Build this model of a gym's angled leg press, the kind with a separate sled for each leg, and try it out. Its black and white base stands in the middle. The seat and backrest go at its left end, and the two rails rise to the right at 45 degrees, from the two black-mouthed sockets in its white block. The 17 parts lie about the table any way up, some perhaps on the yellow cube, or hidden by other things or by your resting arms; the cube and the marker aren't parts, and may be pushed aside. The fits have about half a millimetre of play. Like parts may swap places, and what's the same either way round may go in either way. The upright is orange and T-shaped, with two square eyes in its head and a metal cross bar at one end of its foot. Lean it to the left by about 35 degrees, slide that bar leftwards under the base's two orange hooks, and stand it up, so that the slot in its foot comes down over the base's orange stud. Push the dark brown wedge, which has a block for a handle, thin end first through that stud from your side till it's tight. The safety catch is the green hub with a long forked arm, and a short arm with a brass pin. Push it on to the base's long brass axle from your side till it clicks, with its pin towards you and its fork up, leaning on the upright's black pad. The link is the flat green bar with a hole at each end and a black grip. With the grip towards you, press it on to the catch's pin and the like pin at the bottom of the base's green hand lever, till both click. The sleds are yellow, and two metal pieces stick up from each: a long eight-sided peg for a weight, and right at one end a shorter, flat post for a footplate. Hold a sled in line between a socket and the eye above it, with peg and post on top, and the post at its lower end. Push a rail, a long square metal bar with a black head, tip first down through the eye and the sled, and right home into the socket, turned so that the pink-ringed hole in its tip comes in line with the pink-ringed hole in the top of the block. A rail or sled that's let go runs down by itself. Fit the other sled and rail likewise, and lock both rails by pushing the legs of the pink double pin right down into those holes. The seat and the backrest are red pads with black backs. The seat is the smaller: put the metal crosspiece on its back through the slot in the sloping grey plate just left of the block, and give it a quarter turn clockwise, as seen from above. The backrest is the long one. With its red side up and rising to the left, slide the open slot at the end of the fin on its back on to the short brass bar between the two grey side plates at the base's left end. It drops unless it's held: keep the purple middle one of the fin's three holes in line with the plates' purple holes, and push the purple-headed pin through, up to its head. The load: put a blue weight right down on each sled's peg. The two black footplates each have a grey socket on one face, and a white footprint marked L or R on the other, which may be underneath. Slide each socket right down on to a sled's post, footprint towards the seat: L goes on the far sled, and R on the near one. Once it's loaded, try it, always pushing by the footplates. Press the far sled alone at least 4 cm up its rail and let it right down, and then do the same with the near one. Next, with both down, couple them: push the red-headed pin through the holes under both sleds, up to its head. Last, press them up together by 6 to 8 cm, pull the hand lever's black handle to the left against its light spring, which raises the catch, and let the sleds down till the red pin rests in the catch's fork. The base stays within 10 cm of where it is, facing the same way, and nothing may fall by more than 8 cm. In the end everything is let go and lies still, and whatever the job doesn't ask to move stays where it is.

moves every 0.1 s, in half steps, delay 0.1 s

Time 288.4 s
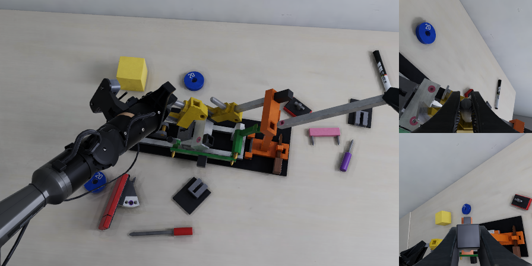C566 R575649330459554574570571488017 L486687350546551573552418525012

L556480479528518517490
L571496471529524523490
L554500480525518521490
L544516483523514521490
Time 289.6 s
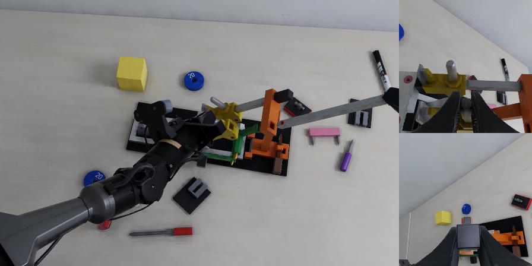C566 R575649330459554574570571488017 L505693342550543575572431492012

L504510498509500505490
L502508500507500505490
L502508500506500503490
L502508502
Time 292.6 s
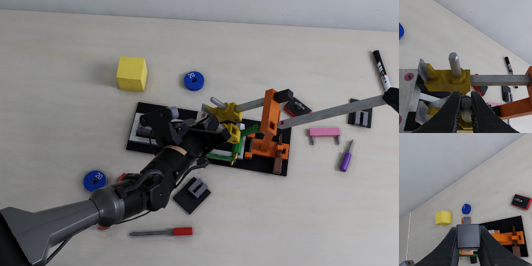C566 R575649330459554574570571488017 L506697341549542577574433490012

hold
R498504500 L502502500
R496506500 L504508500
R492508501 L506512497
R490506501502502500490 L508516497500502500490
R490504501 L508516497
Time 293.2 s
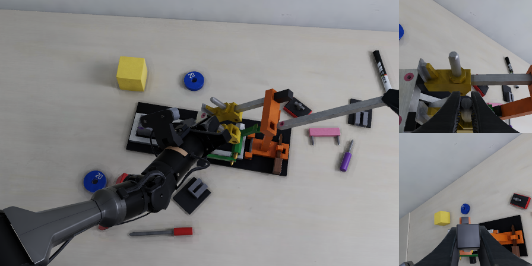C566 R575651330459554573569571486017 L507697341549542577574434489012

R488502499 L508514499
R490496497 L506510499
R491492495 L502504500
R493490495
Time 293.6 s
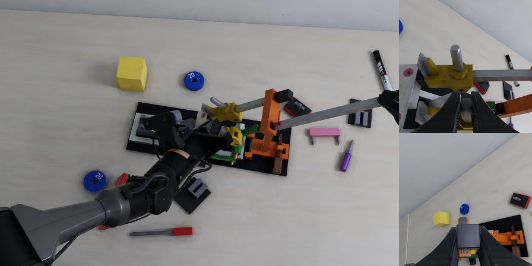C566 R575653331459554574569571485017 L508699341549542577574434489012

R493490495
R493490495
R493490495
R494492497
R496496498
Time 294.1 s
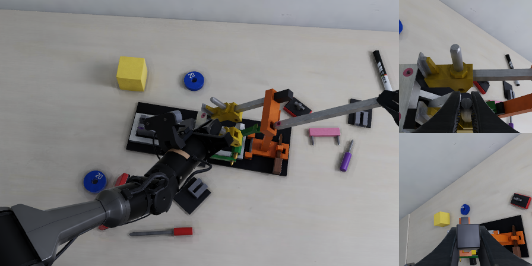C566 R574652330460554574569571486017 L508700341549542576574434489012

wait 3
R498500500
R496502500
R496504500
R496504500
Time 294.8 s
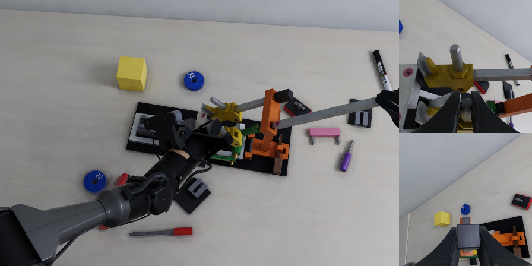C566 R573652330460554574570571487017 L508700341549542576574434488012

R496504500
R494504503
R494504503
R494504501
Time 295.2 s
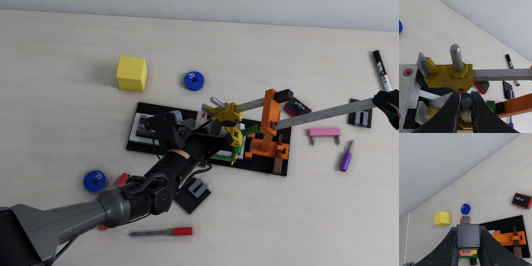C566 R572652330460554574570571487017 L508700341549542576574434488012

R496504500
R496504500
R496504500
R494506501
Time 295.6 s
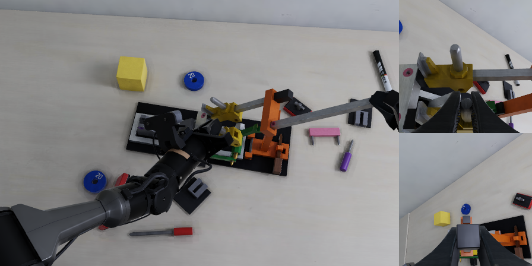C566 R571653330460553574570570487017 L508700341549542576574434488012

R496504500
hold
hold
hold
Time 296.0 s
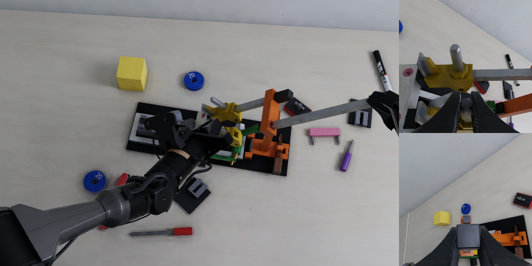C566 R571653331460553574570570487017 L508700341549542576574434488012

R496506500
R492510501
R492510501
R490510501
R490510501
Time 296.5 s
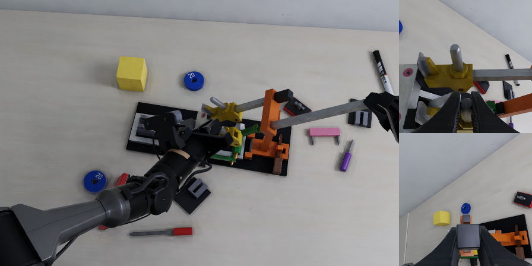C566 R570655331460553574570571487017 L508700341549542576574434488012

R490510501
R490510501
R490512501
R490510501
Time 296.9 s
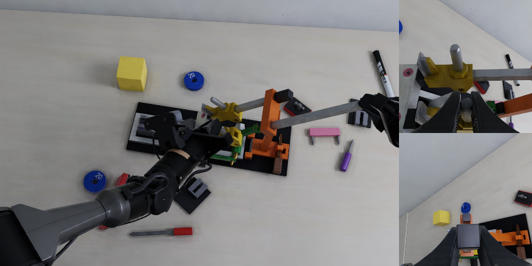C566 R568656331460553574570571487017 L508700341549542576574434488012

R490512503
R488512503
R490510501
R490510501
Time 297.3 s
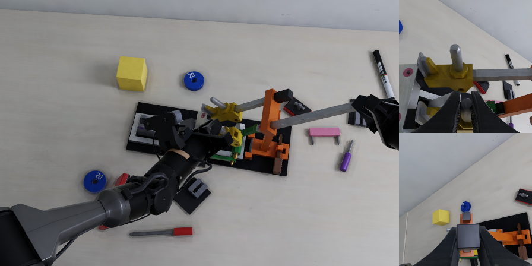C566 R566658331460554574570571487017 L508700341549542576574434488011

R490510501
R492510501
R490510501
R490512501
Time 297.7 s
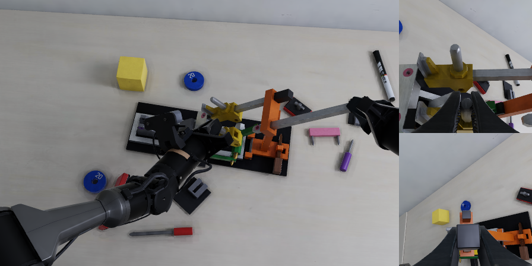C566 R565660332460554574570571487017 L508700341549542576574434488011

R490510501
R490512501
R490512501
R490512501
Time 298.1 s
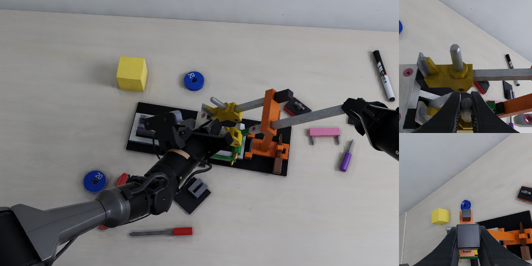C566 R563661332460554574570570487017 L508700341549542576574434488011

R490512503
R490512503
R492512501
R490512501
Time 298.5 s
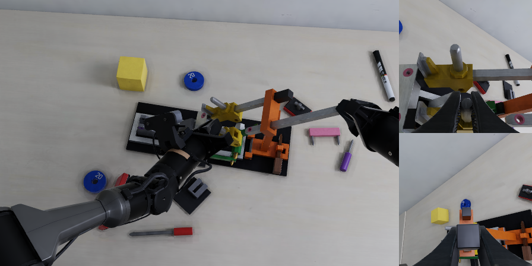C566 R561663332460554574570570487017 L508700341549542576574434488011

R490514501
R490512501
R490512503
R490514503
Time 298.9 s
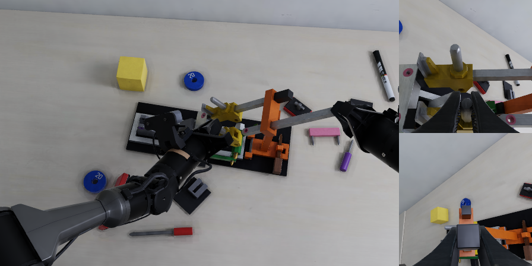C566 R560665332460554574570570487017 L508700341549542576574434488011

R490512501
R494508501
R498506500
hold
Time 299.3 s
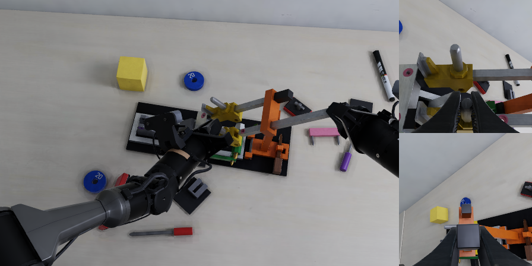C566 R558666332460554574570570487017 L508700341549542576574434488011

hold
R496506500
R492510501
R490512503
R490514503
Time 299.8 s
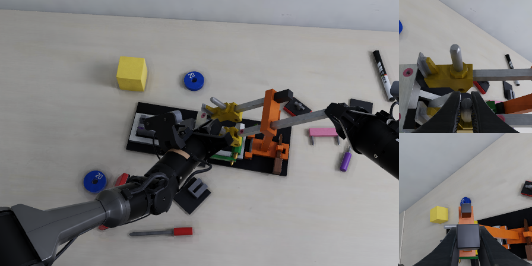C566 R558667332460554574570570487017 L508700341549542576574434488011

R488514503
R490514503
R490514503
R488514503
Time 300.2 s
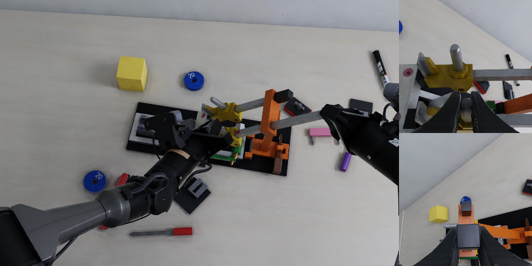C566 R556669333460553575570570487017 L508700341549542576574434488011

R490514503
R488514503
R488516503
R488516503
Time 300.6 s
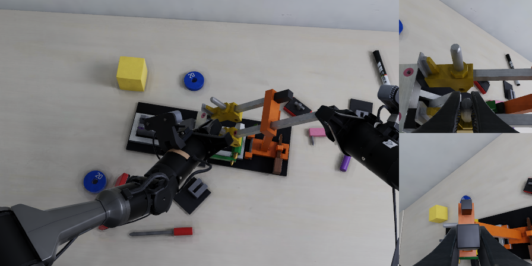C566 R554670333460553575570570487017 L508700341549542576574434488011

R489516505
R489518505
R489516505 L502496500
R487520506496498500490 L504494500
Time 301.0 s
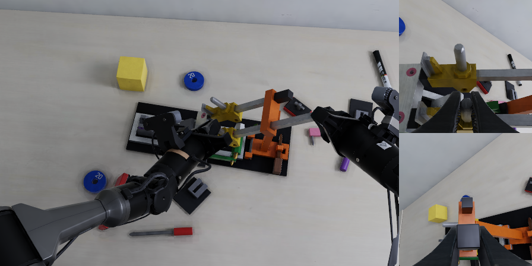C566 R553671333461553575570570488017 L507701341548542576575434489011

R485522506494496499490 L506492499
R484522504492494499490 L506492497
R482526504490492499490 L508492497
R480528502490492501490 L510490497
